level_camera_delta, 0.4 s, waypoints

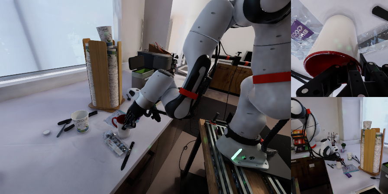R -74 432 462, -49 87 -1, 17 8 -98, 13. Camera 520, 4 47 88, 100 -8 0

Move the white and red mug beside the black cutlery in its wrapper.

R500501500501501500528
